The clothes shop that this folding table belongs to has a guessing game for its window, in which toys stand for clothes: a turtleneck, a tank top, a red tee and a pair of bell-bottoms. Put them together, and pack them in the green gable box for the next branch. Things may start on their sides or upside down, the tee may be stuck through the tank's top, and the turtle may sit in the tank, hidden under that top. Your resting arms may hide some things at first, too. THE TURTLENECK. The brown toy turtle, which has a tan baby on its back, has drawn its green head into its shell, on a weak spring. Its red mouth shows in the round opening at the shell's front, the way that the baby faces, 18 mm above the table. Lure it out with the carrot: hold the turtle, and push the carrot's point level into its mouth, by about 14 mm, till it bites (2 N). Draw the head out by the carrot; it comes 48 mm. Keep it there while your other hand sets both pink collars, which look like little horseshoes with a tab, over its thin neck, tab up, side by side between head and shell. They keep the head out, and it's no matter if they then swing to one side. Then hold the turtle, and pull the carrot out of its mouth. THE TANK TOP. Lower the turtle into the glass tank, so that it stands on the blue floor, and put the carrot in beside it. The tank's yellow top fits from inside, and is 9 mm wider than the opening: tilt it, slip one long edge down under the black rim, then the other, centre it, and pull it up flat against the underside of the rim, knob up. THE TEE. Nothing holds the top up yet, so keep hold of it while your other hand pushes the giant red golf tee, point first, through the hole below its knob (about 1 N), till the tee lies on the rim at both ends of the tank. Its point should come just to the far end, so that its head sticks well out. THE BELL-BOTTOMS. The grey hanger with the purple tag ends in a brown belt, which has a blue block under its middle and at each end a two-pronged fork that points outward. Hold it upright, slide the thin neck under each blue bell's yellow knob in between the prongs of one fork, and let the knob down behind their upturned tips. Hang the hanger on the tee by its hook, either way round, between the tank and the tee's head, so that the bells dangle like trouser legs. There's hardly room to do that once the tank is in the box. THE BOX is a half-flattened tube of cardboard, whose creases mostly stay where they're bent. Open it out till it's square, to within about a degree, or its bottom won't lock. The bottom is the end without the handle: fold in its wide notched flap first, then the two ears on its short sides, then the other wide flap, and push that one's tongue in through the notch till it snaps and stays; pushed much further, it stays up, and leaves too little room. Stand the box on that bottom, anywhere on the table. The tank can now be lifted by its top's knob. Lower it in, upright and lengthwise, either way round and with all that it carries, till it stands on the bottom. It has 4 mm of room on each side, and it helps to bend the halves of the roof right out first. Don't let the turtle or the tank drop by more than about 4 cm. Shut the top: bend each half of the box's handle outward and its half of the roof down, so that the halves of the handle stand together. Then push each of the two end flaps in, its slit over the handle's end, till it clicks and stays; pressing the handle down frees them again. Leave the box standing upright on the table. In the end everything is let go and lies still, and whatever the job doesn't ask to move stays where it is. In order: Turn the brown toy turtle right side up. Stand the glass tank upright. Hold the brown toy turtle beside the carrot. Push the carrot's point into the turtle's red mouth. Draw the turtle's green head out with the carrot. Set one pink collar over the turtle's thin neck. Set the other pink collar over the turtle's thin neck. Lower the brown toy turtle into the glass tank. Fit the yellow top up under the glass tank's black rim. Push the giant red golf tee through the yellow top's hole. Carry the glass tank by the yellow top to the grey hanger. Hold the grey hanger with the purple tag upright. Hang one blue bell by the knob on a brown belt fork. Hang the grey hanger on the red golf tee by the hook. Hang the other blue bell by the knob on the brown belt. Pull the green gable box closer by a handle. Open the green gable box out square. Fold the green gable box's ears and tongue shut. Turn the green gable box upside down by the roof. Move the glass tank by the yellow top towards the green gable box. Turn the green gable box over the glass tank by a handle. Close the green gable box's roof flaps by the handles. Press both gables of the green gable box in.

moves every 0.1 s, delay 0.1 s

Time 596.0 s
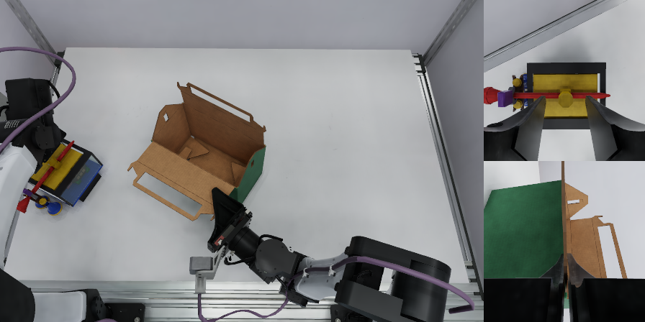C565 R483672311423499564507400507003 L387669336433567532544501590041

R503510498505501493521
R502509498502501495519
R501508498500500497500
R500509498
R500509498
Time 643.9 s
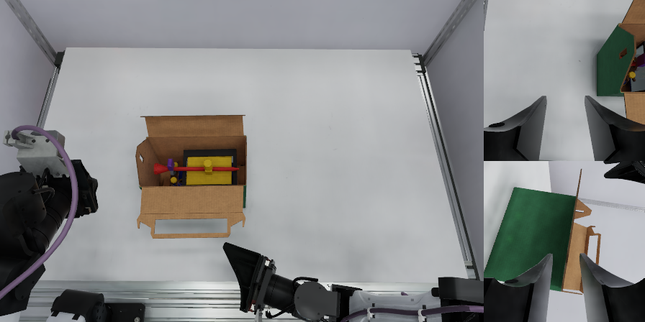C565 R491673282407513534484401496033 L422655312497552585600500503039

L501502501
L501503501
L501503501
L501502501
L501502501
L501502501
L501502501
R497500505500500501500 L501502501
R494500510500500503500 L501502501
R491499514501500504500 L501502501
R489495512501500505500 L501502501
R488487509502499507500
R488481506502499508500
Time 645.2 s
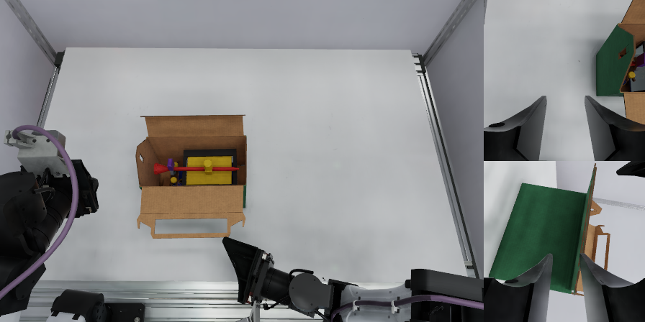C565 R490678286407516534482402497033 L422655312497552585600500503039

R488480508502499508500
R488480511502500508500
R487481513502501508500
R487481515502502508500
R489481512502502508500
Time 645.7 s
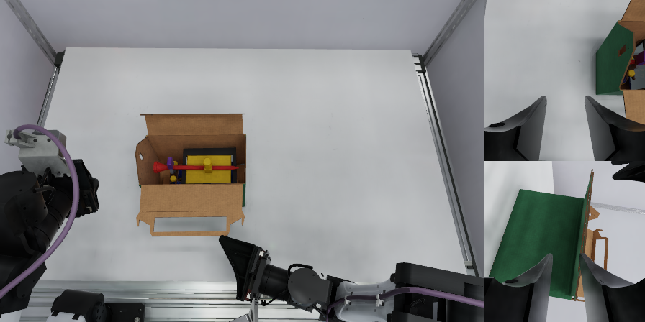C565 R488678287406513532485401496033 L422655312497552585600500503039

R491480510502503507466
R493481509502503507466
R493482508502503506479
R494484507502503505500
R493485506501502505500
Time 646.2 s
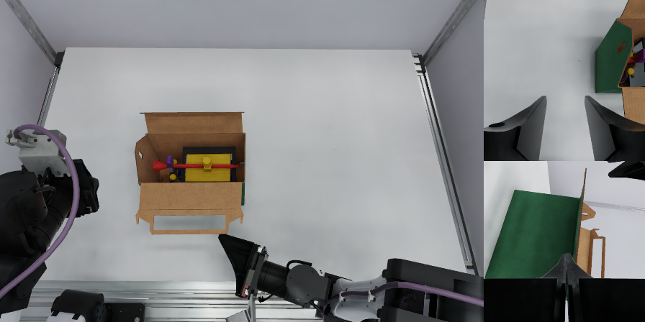C565 R488677288406511532487401496000 L422655312497552585600500503039

R493486506501502505500
R493486506501502505500
R493486505501502504500
R493486505501502504500
R493486505501502504500
R493486505501502504500
R493486505501502504500
R493486505501502504500
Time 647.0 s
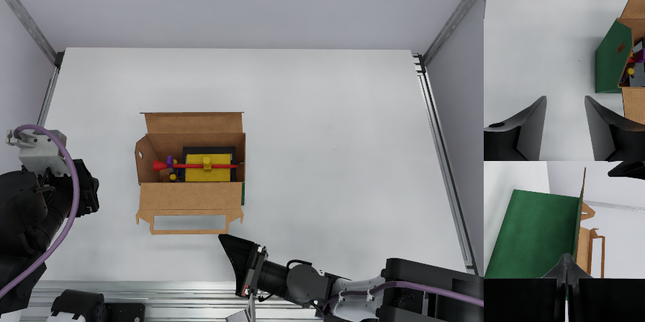C565 R487676288406510532488401496000 L422655312497552585600500503039

R495488504501502504500
R498494503
R500498501
hold
hold
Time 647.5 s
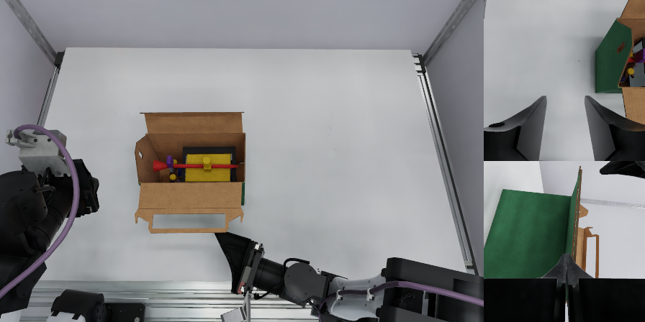C565 R486673290406507534491401495000 L422655312497552585600500503039

R500499496
R500499493
R500499491
R500499489
R499499489500500499536
R498500490501501497536
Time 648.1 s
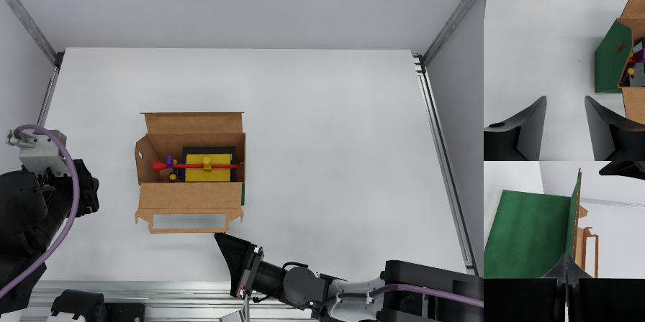C565 R486673288406507534491401495005 L422655312497552585600500503039

R498500492501501497529
R498501495501501497500
R499502498501501497500
R500502498
R500502497
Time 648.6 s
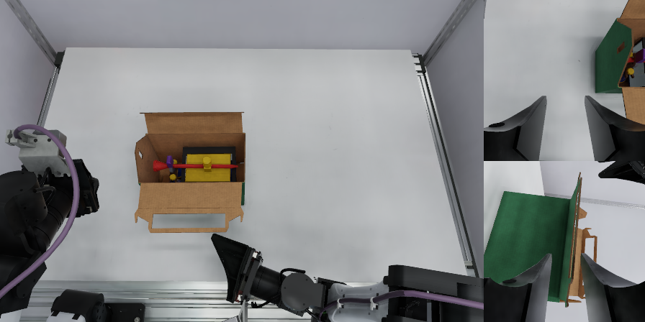C565 R485673286407508536489401494035 L422655312497552585600500503039

R499500497
R499500497
R499500497
R499499497
R499499497
R499499497
R499499497
R499499497
R499499497
R498496498497500500500
R498493500493500500500
R497490502489500501500
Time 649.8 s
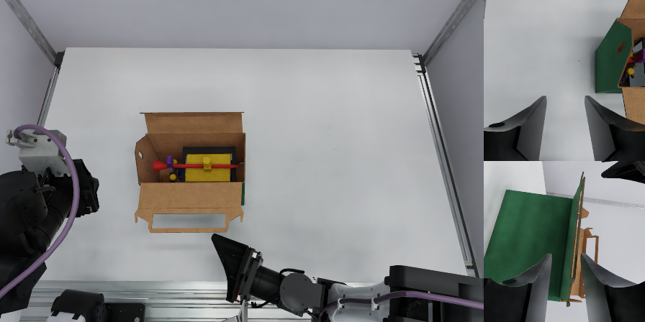C565 R485672286407509536488401494035 L422655312497552585600500503039

R498491504486500501500
R498501508488500500500
R499511509490499498500
R499515509493499497500
R498514505495497497500
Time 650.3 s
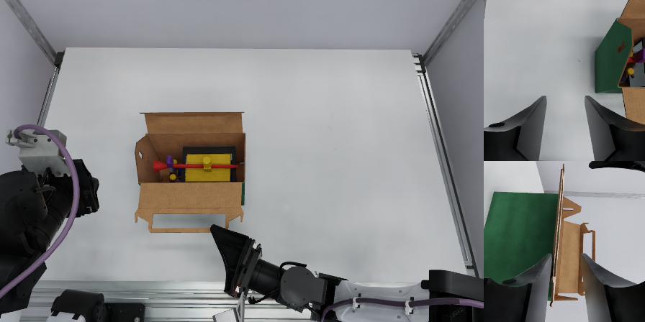C565 R485667290408508538493400504035 L422655312497552585600500503039

R496512503496497498500
R496510504497497499500
R496509506497497500500
R496505506498497501500
R496501503498497502500
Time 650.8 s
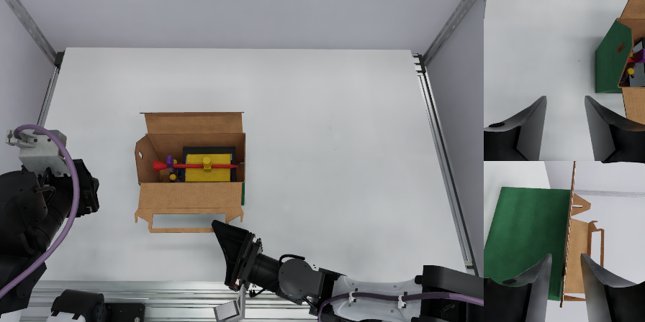C565 R485671293408511538490401505035 L422655312497552585600500503039

R495498499499497503500
R495497497499497503500
R496498498498497503500
R496499498498497502500
R496499498498497502500
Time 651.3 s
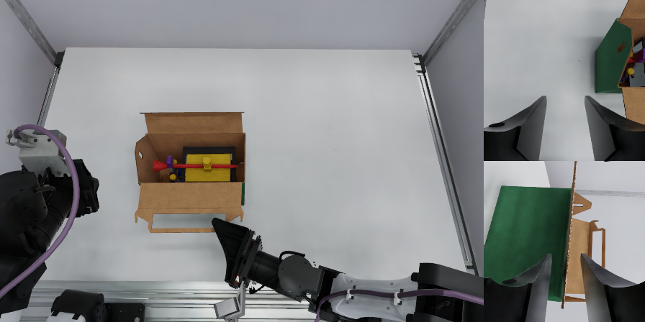C565 R485671293408511537491401505035 L422655312497552585600500503039

R497499498498498502500
R497499499498498502500
R497499499498498502500
R497499499498498502500
R497499499498498502500
R497499499498498502500
R498499499
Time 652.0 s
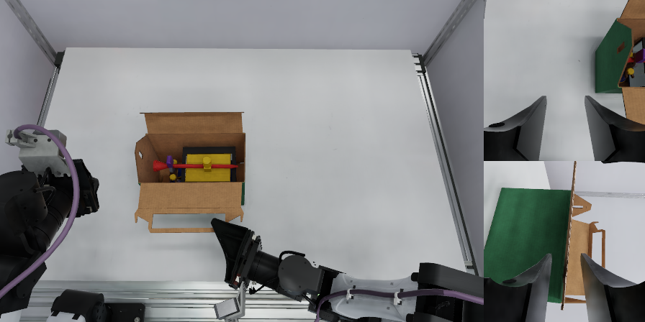C565 R485670293407510536491401506035 L422655312497552585600500503039

R498500499
hold
hold
hold
hold
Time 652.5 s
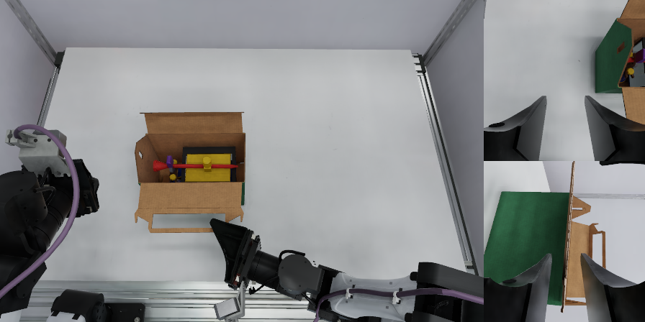C565 R484670292407510535492401507035 L422655312497552585600500503039

R500500500500500500464
R500500500500500500464
R500500500500500500477
R500504500
R500507499501500496500
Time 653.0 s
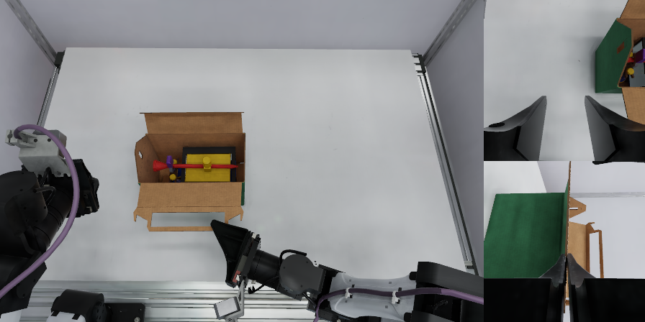C565 R484668293407506536496400507003 L422655312497552585600500503039

R500508499501500496500
R500508499501500496497
R500508499501500496497
R501508499501500495497
R501508499501500495497
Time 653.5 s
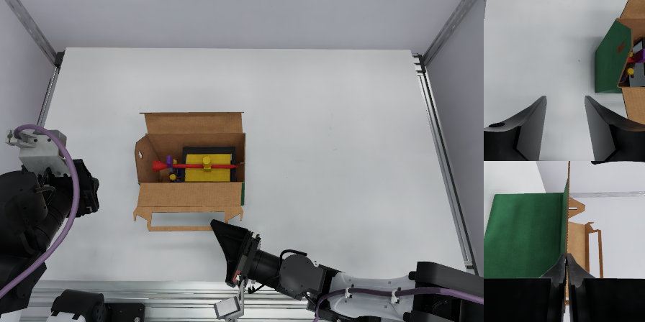C565 R484668293407506536497400508003 L422655312497552585600500503039

R501508500501500495497
R501508500501500496498
R501508500501500496497
R501508499501500496497
R500508499501500495497
R501508499501500495497
R501509499501500495497
R501509500501500495497
R501508500501500495497
R501505501497500496498
R501501501493500497498
R501495504486500498497
R501489506479500499498
R502486507474499500498
R502488506471499500498
R502492505469498499498
